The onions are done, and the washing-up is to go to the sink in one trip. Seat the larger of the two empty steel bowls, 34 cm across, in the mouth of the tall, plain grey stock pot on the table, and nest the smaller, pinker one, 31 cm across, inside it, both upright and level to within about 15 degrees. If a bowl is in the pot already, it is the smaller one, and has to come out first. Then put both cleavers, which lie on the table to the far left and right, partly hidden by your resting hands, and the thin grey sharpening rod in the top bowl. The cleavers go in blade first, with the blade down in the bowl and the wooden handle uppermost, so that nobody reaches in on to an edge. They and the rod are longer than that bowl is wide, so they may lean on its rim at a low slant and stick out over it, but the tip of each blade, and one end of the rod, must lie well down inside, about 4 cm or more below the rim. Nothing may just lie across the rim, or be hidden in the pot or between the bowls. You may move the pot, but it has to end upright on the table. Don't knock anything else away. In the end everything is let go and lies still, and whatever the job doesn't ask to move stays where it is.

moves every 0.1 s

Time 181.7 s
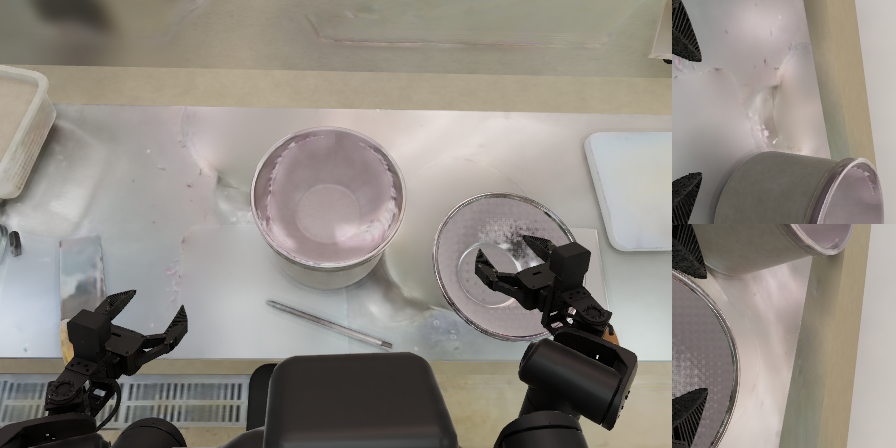C570 R582702319476557578596500529095e575694202 L419706292523559577596501471095e426666162

R490498504500496500493
R480496508500491500493
R471493513500487500469
R468492515500486500472
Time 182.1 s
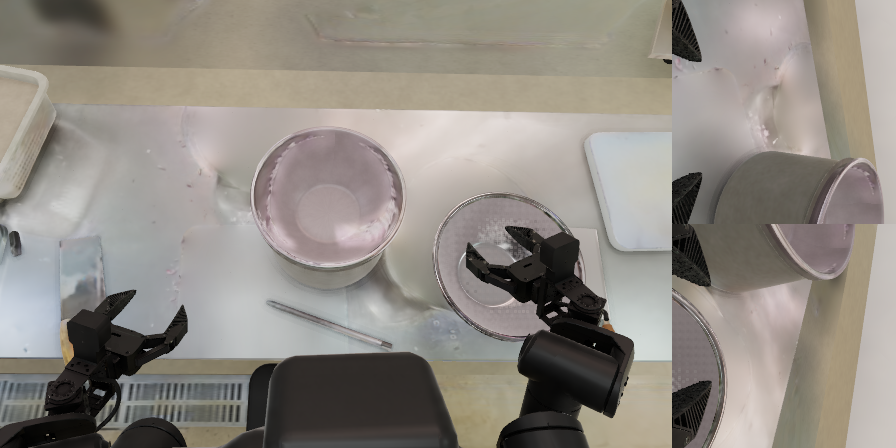C570 R574700323466557575591500541078e580694206 L419706292523559577596501471095e426666162

R473493513500488500478
R473493513500488499464
R469492514500486499472
R470492514500486500479
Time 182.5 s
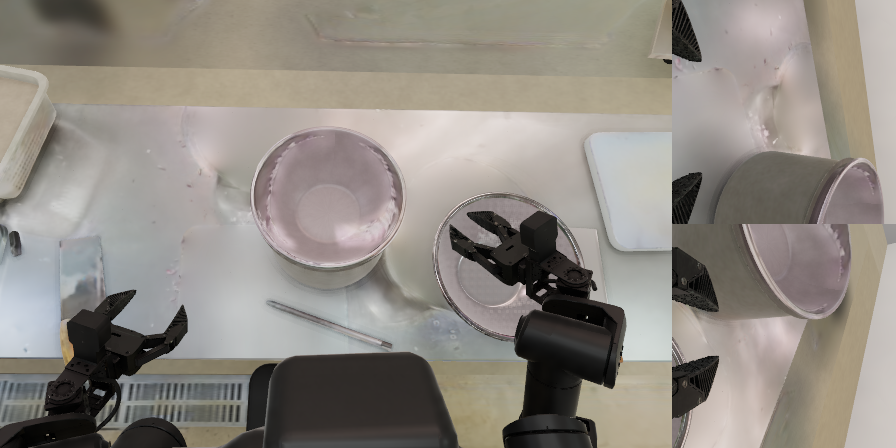C570 R562698327453557567582500557041e587693215 L419706292523559577596501471095e426666162

R471492514500487500466
R469491515501486500471
R470491514501486500478
R471492514500487499482e515491531
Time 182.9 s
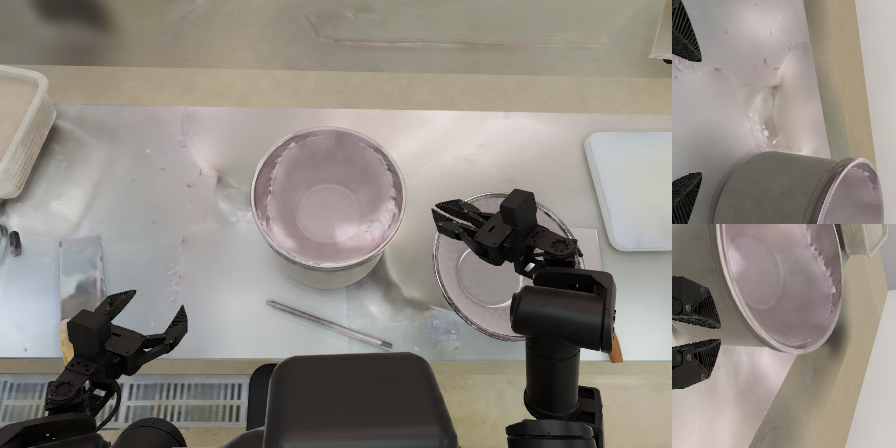C570 R549695332441557557570501572009e591691225 L419706292523559577596501471095e426666162

R471492514500487499488
R474492514501488499494
R484495509501492500500
R487496507500494500500
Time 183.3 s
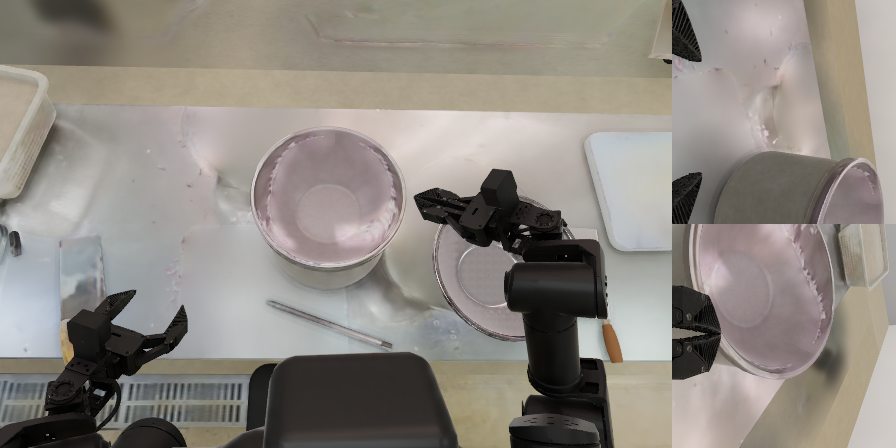C570 R540693336434557548559500581000e594688235 L419706292523559577596501471095e426666162

R487497507500494500500
R486496507500494500500
R489497505500495500500
R491497504500496499500
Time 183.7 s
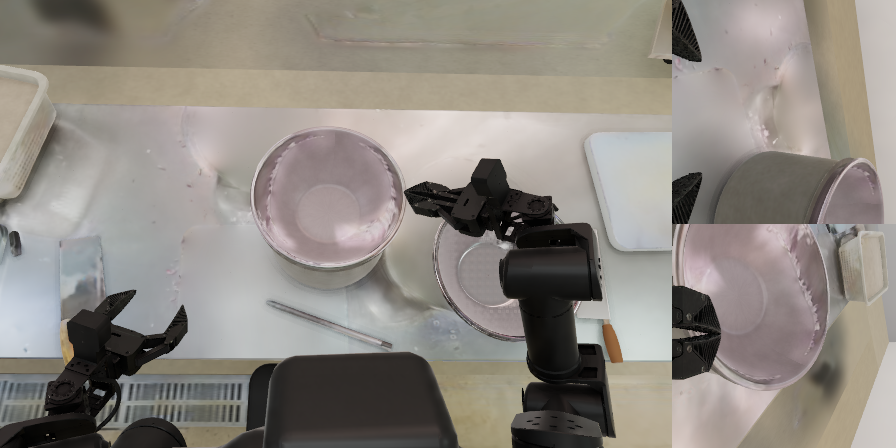C570 R535691338430557543553500585000e595687240 L419706292523559577596501471095e426666162

R493498503500496499500
R493498503500497500500
R494498503500497500500
R494498502
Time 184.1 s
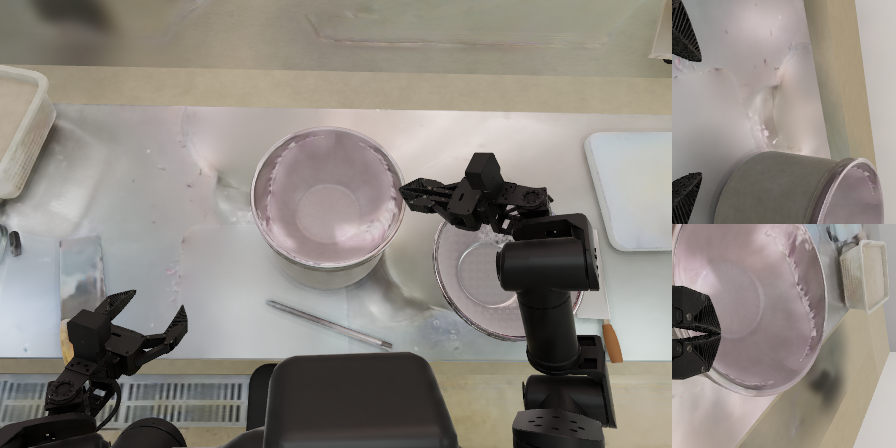C570 R533691339429557540549500587000e595686243 L419706292523559577596501471095e426666162

R494499502500498500500
R496499502
R498500501
hold
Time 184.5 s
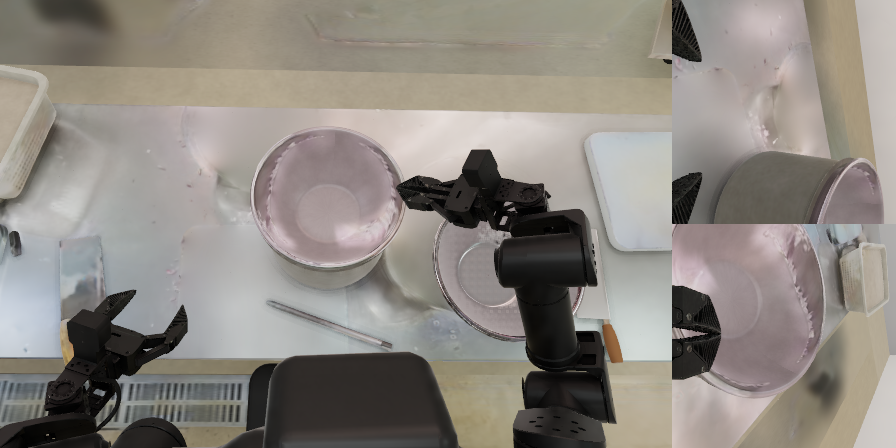C570 R532690340428557540548500588000e595686245 L419706292523559577596501471095e426666162

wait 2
R497508499
R496516499
R496521499
R497522499
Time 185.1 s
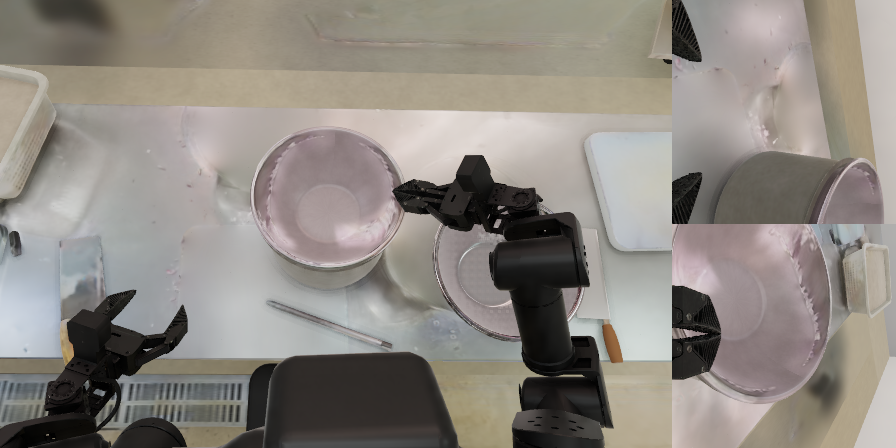C570 R531696340428557540548499588000e594687242 L419706292523559577596501471095e426666162

R497519500
R497517499
R498515500
R498518499
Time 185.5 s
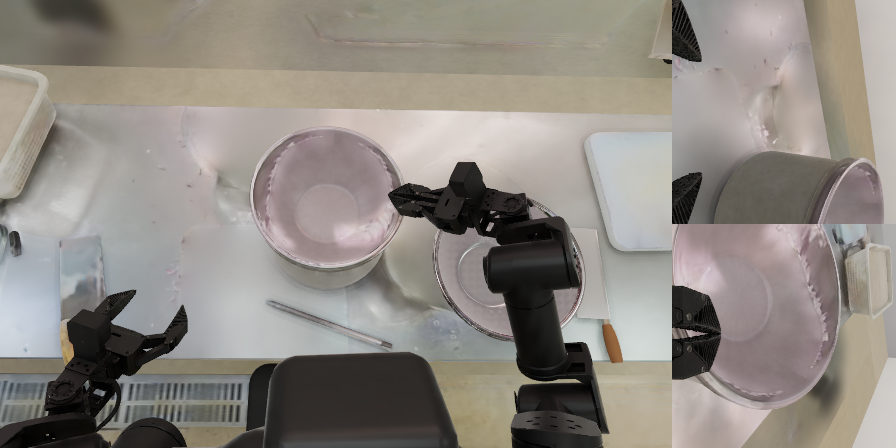C570 R529700340428556540547498588000e592689239 L419706292523559577596501471095e426666162

R499520499
R500522499
R501517498
R502514497497500500500
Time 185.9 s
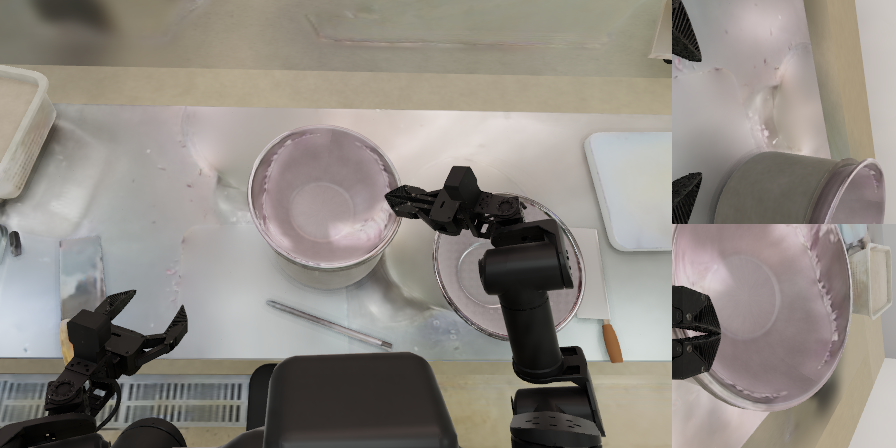C570 R528703341427555540547497588000e591690238 L419706292523559577596501471095e426666162

R503512497497501499500
R504512497496501499500
R506502497496501499500
R508493497497501499500
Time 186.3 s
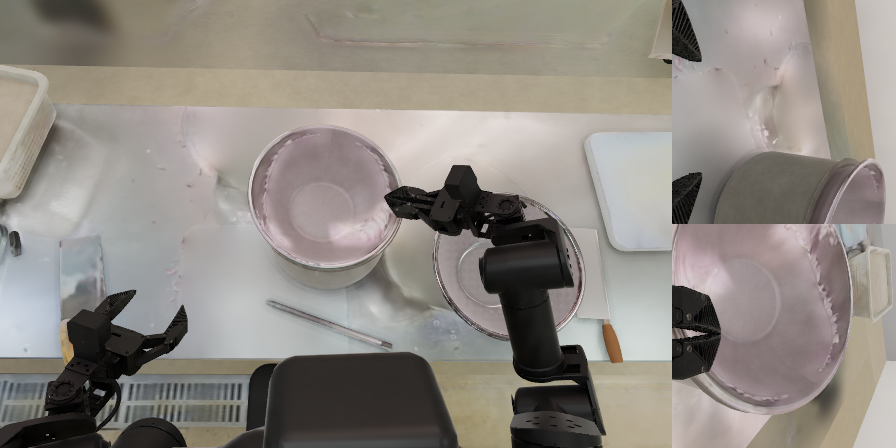C570 R528703340427556538546500589000e592689239 L419706292523559577596501471095e426666162

R512479499499501498514
R514466501501500498509
R524461503503498494540
R534464502504496491540
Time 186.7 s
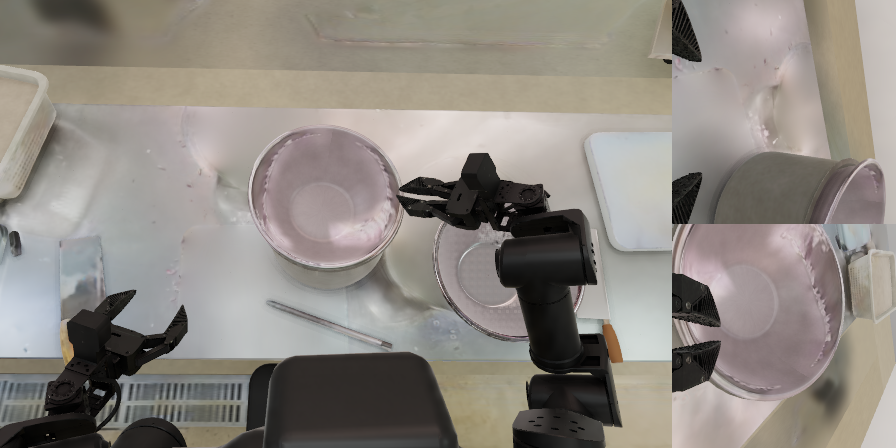C570 R533694339428559537545499589015e596685243 L419706292523559577596501471095e426666162

R525478503503497493539
R511491503502499497522
R501499500500500500510
hold
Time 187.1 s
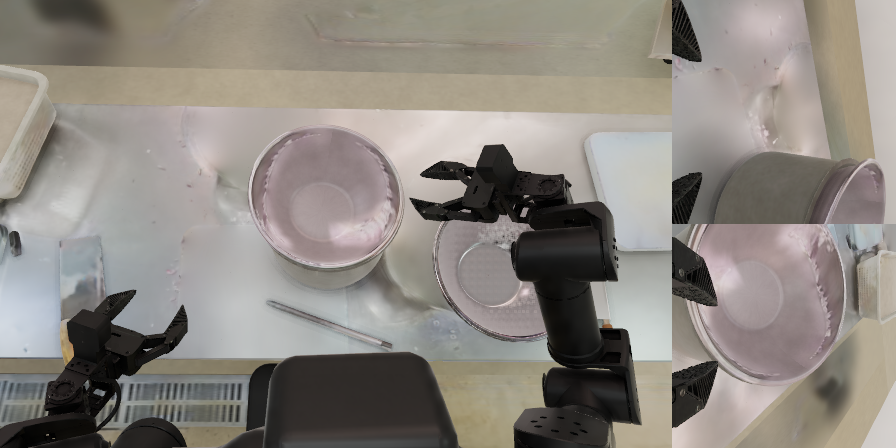C570 R539688340431562537543494590053e602680246 L419706292523559577596501471095e426666162

hold
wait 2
R502501500e500500498
R506504501501501499500e501502494
R513509501503502498500e501504487
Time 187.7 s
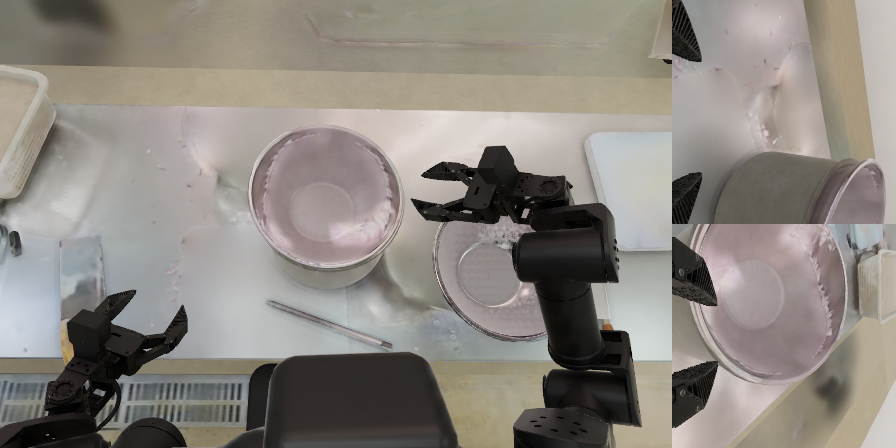C570 R540688340431562537543494590054e602681245 L419706292523559577596501471095e426666162

R522514501504504497500e502505479
R530519500504505496500e503506472
R537523497505505495500e503506466
R544527494506505493500e504504460
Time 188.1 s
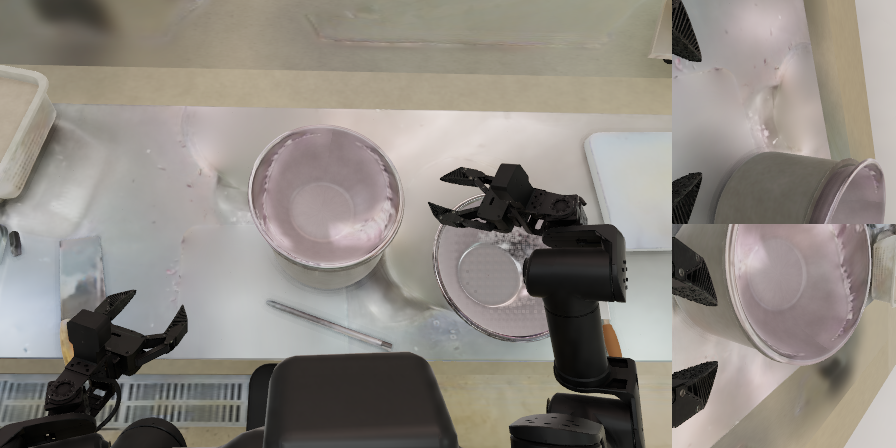C570 R550693341436562546547484587054e603683235 L419706292523559577596501471095e426666162

R550531489505506491500e504502455
R554533483505506489500e504499451
R558533476505505488500e504494447
R561534469504504486500e504489445
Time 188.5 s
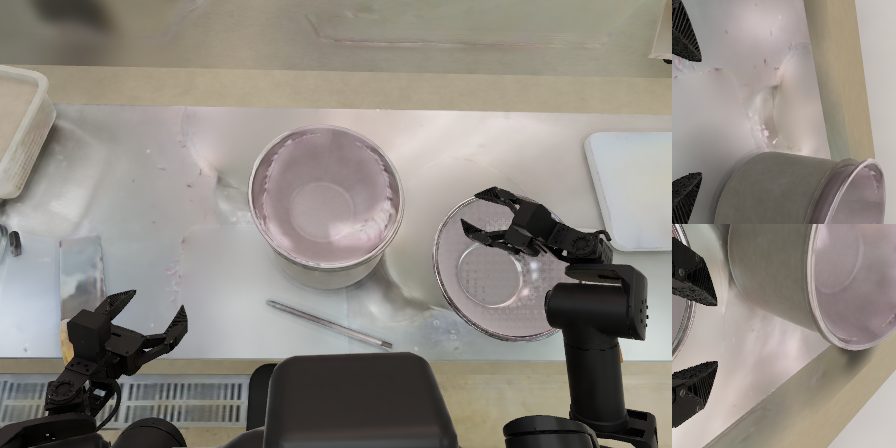C570 R573705335450565557548466581054e605682214 L419706292523559577596501471095e426666162

R562532462503503483500e504484444
R560529456502501481500e504478445
R557525451501498480500e504473446
R552521447500495480500e504467449
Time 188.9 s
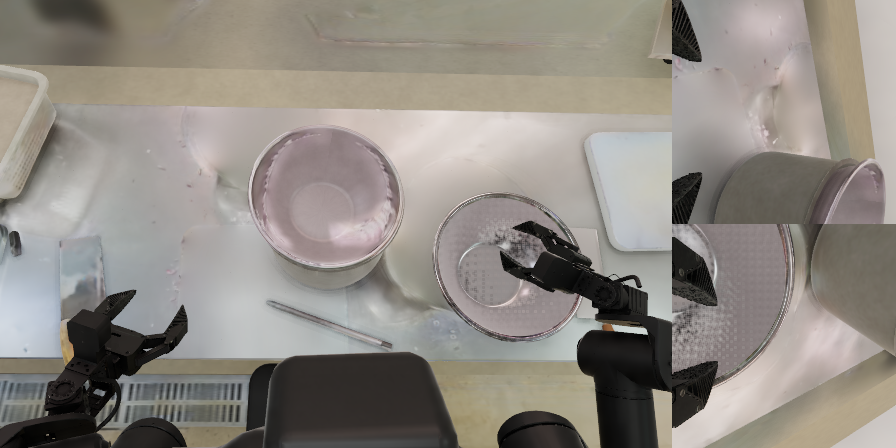C570 R596714319468572561536450579054e607673194 L419706292523559577596501471095e426666162

R548517444499493480500e504463452
R542513442497492480500e503459457
R536510442495490481500e503457462
R528507443494487483500e503456468
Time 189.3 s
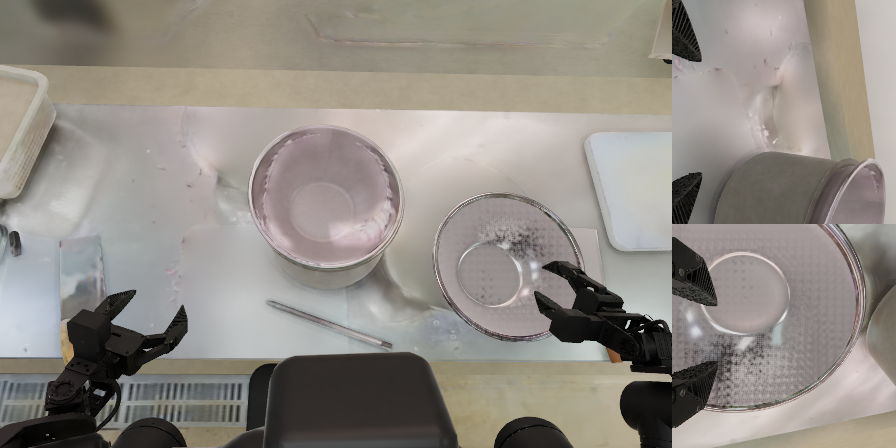C570 R611717298480580556510445583054e608658178 L419706292523559577596501471095e426666162

R523504445494486485500e502456473
R519503448493487486500e502457478
R515501452492487488500e501459483
R510500456492487490500e501463488
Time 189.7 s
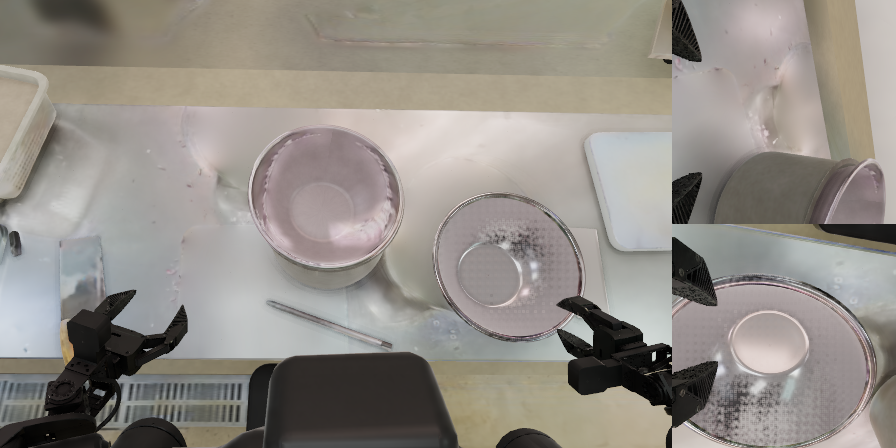C570 R617717281484587547487451586054e609644170 L419706292523559577596501471095e426666162

R508499463493489492500e501468491
R506500469494491494500e501474494
R504500477495493496500e500481496
R503500486497496498500e500489498
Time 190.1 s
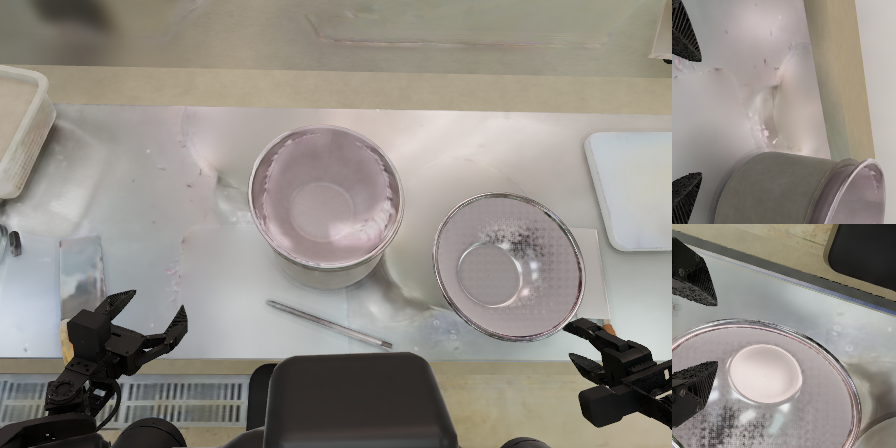C570 R619717269486591538471459586054e609634168 L419706292523559577596501471095e426666162

R502500495e500495499
hold
hold
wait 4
L500499501e498500500
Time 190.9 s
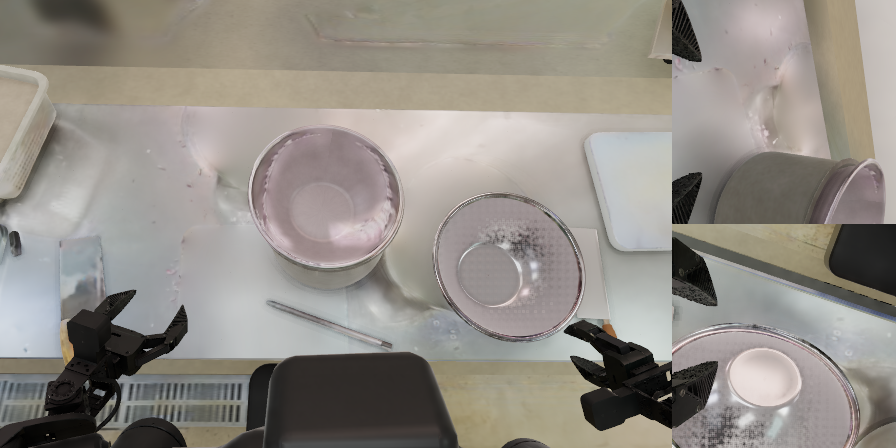C570 R619717268486592537469460586054e609633168 L419706292523559577596501471095e426666162

L498498503501503502500e492498502
L496496506501506506500e483496503
L494494508502509508500e475494506
L495491511503513510500e468491509
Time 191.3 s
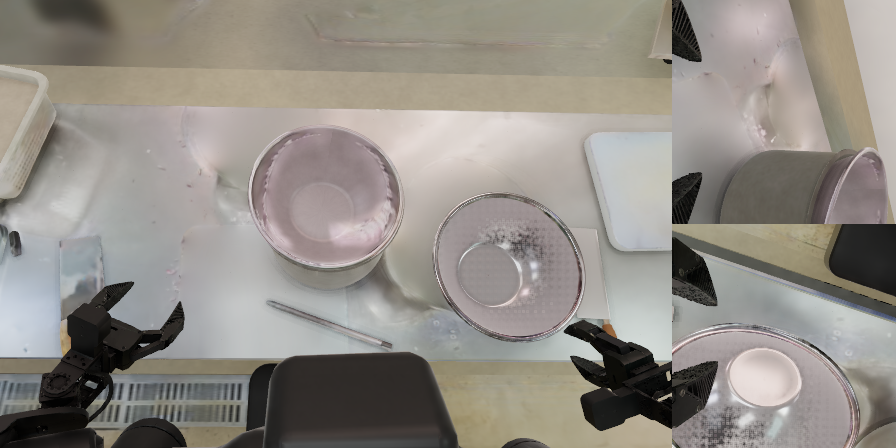C570 R619717268486592537469460586054e609633168 L419704294525559577593507464095e421665163

L494491514503515512500e461489513
L496488517503518514500e455486518
L499486519503521515500e452483523
L503484521504523517500e451480529
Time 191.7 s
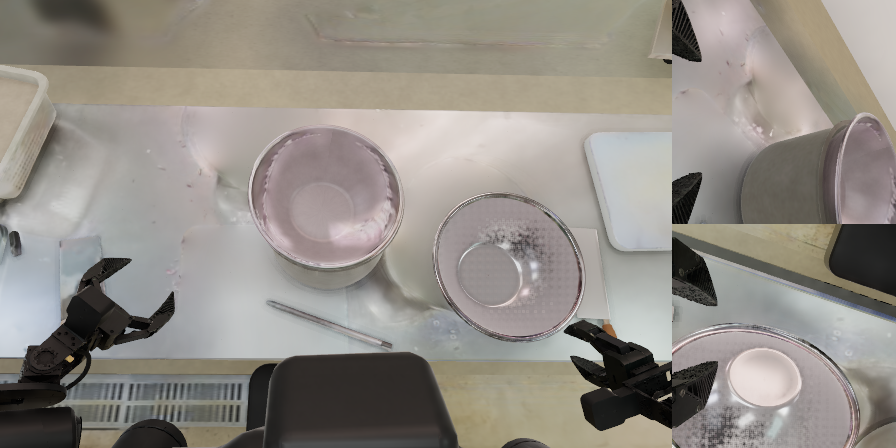C570 R619717268486592537469460586054e609633168 L418698302534561571574529440095e401658172

L507484522504525518500e451477534
L512484522503528518500e452475540
L516484522504529519500e455473546
L520484522504530520500e460471551
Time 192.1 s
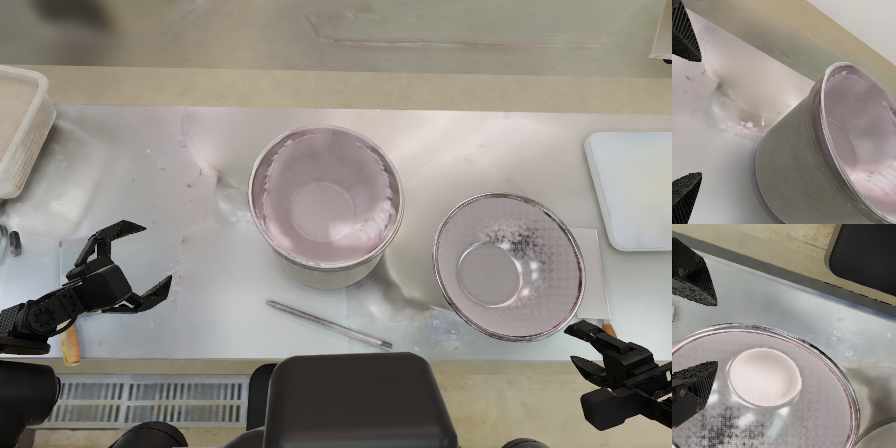C570 R619717268486592537469460586054e609633168 L424691311543568559535547419095e383648188

L525486519503531520500e465469556
L528486518504532520500e471469559
L530489515504532520500e478469561
L531491513503531519500e485470562
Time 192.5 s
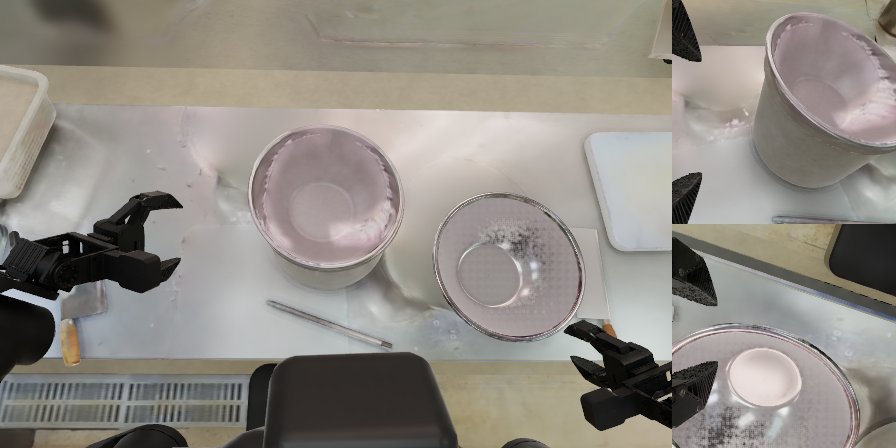C570 R619717268486592537469460586054e609633168 L434687317545578544489554417095e372637208

L532492511503530519500e491472562
L531493510503529518500e498474560
L530494508503528517500e503476557
L528496507503525516500e507479553
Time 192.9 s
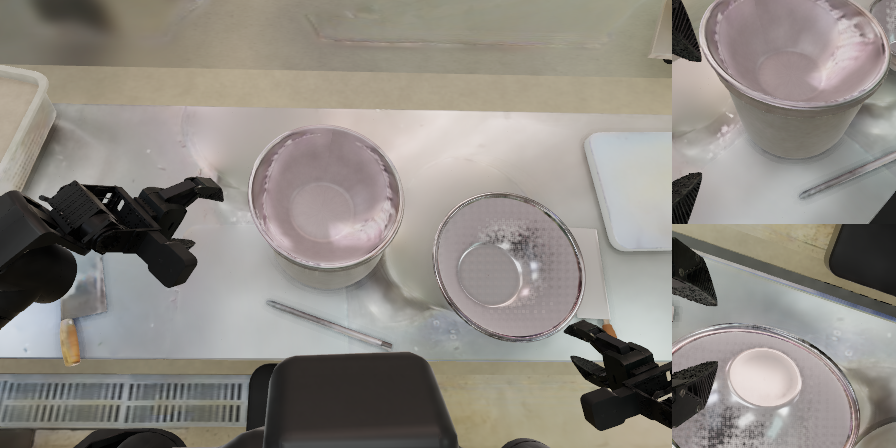C570 R619717268486592537469460586054e609633168 L447684321538588528439546436095e370626234

L527497505503523514500e510482547
L524497504503520512500e512484541
L520497504503517511500e512486534
L517497503503514509500e511490528
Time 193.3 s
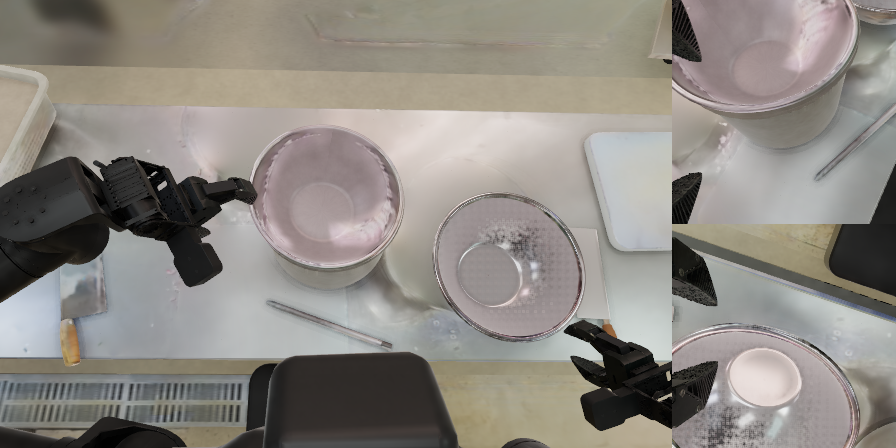C570 R619717268486592537469460586054e609633168 L456683322529593522417535457095e374620249

L513498502502510506500e509493520
L508499502501505503500e505496511
L503500501e502498505
hold
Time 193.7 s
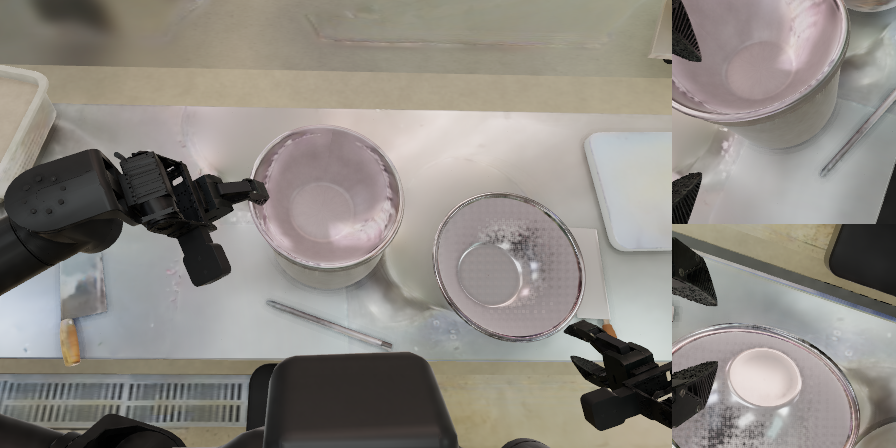C570 R619717268486592537469460586054e609633168 L459683322526594521413532464095e376618254

hold
hold
hold
R499511504 L503508502500500500483
R497522509 L505516504500500501483
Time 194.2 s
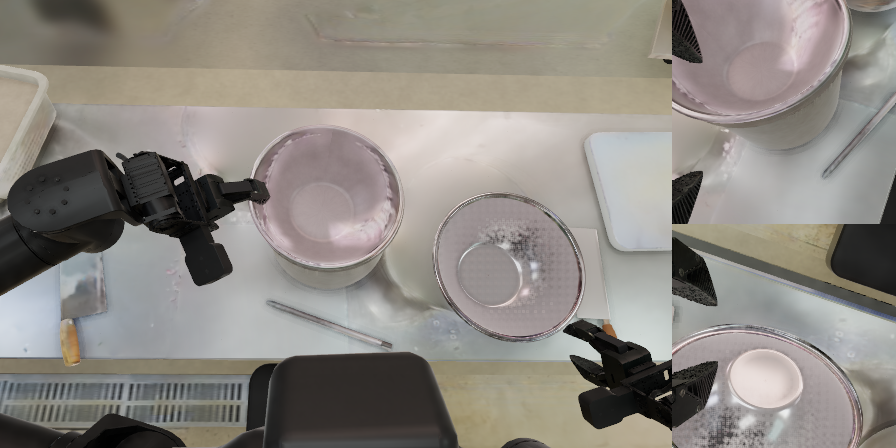C570 R620719269487592537469460586054e610634169 L460684323526594522413533464089e377618255

R494531512 L506523504500501501463
R494533514 L507524504500501501471
R494527512 L505520502499500501481
R494525512500500500495 L505520502499500500486
